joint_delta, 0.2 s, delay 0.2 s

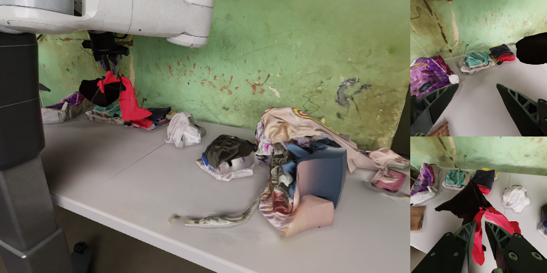R joints -8 -55 14 -126 154 15 -87, 353 19 293, 40 25 -88, 27 -95 -15, 17. L joints 101 -74 -141 -114 19 37 -82, 355 411 199, 76 -28 -58, -35 -94 -2, 80. Camera -315 -665 442, 82 41 -39, 45 -89 0

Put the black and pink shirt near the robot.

R550295407634478461537483
